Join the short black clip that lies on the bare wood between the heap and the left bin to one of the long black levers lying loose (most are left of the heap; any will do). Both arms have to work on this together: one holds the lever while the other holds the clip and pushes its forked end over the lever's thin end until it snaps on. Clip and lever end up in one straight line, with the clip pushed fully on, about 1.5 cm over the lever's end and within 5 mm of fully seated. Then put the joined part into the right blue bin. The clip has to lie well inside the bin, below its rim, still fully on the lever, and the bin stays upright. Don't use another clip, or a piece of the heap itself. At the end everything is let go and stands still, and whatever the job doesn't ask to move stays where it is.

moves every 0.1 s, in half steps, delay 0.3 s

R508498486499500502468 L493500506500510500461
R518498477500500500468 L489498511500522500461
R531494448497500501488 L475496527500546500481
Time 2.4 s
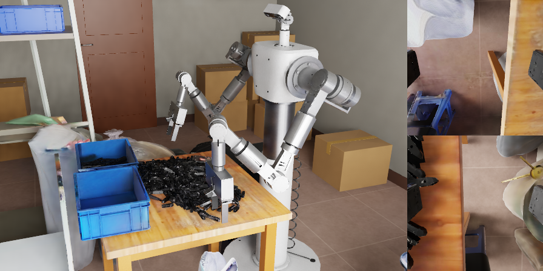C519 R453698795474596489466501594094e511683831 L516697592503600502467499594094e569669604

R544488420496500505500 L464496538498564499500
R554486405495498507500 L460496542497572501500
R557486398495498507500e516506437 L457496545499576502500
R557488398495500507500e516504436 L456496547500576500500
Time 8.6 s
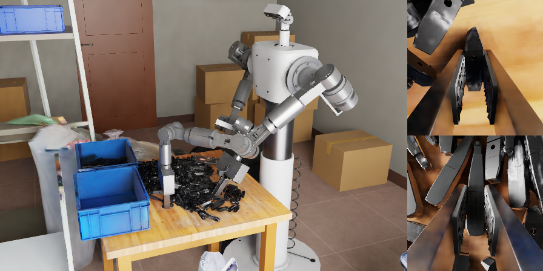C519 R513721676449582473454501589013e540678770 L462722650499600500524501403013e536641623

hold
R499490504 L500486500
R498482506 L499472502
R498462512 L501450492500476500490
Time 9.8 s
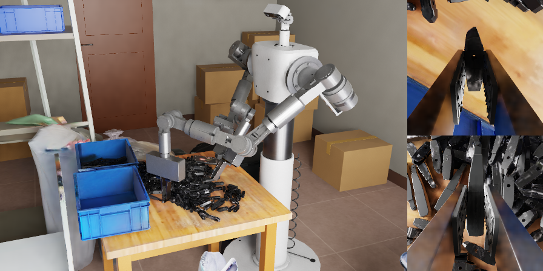C519 R510702679451582471448500586013e536676769 L463707642499600500589501454012e536640620

R443504442497462501490 L503488465501402503490
R443506442499462502490 L504490467500402506490
R443504442499462502490 L503494469499402508490
R445504442497462501490 L505496470500404511490e522532498
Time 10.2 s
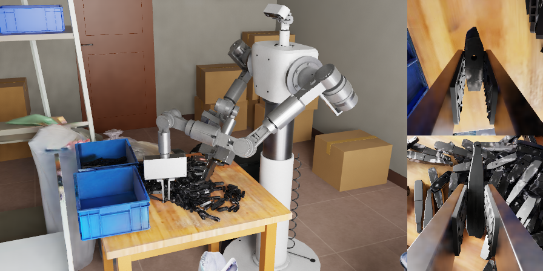C519 R500700668461581457426501567013e520672770 L463704635499600500595501530012e538643619

R447504443497462501490 L507496471499404513490e522530498
R452508447497470501490e453462488 L505496472499404514490
R462512449498478499490 L505498472499404514490
R472516455500488500490 L508498475498402516490
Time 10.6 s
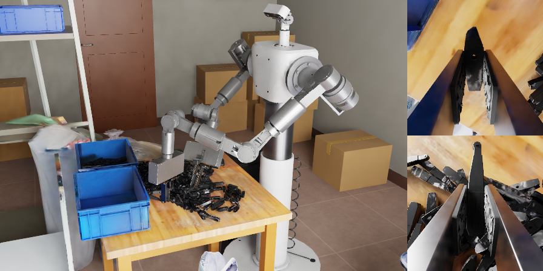C519 R490702657473581447411500545013e508667771 L463703629493600498554506584012e541648620

R482518459500496500490 L508498475495402518490e515522523
R490516466 L507500477495404518490e509514516
R493512474 L508498475495404518490
R497508486 L514502482496404516490
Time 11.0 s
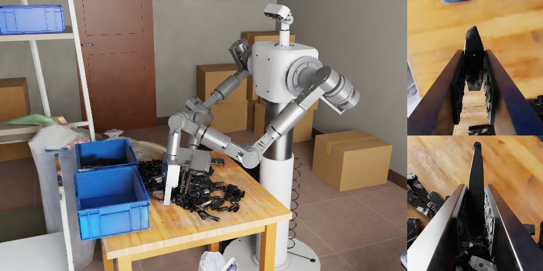C519 R480705645483581443404501529013e501659767 L465702621486598487470508595012e546656627

R500504494 L518504488495404518490
L523512507496442511490e509510505
L527520523499478504490e516518481
L524518516500492500490
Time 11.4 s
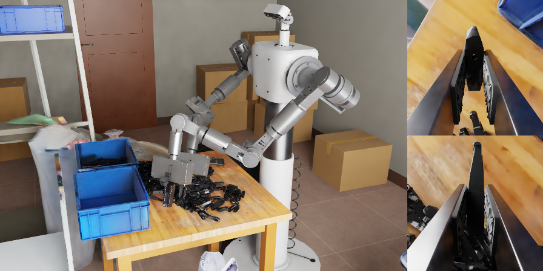C519 R479707641483581443404501529013e502657763 L467702616488596473411502546012e547658634

Re511508500 L515510512
Re511508500 L506504507e502502484
Le499498480
hold
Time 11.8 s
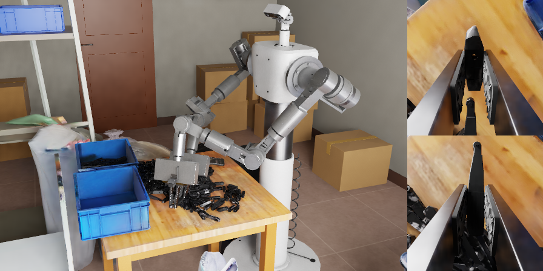C519 R479707641483581443404501529013e502657763 L472705619491595470404499528012e549661635

hold
hold
hold
hold
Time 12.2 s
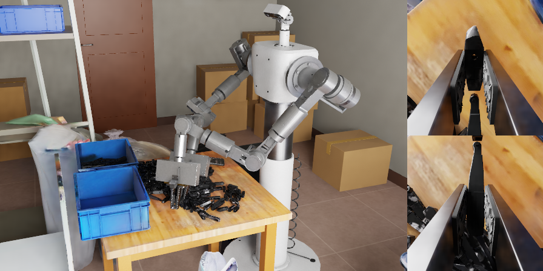C519 R479707640483580443404500528013e503657762 L473707620491595470404500528012e550661633

L501498503500504500490
L502496505500508500490
L504496506
L504496506e498494467
